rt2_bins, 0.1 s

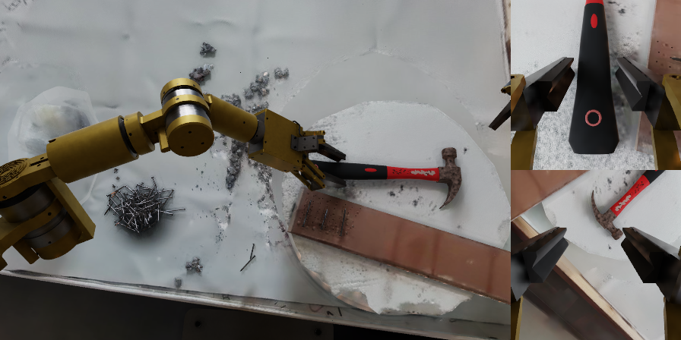R 432 -431 292, -10 10 -99, 71 71 0, 59. L 435 -176 117, 0 -71 -71, -100 1 -1, 46. Camera 123 -70 896, 36 8 -93, 6 -100 -6

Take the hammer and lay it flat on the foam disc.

0 128 128 128 128 128 128 86 128 130 134 128 128 128 122
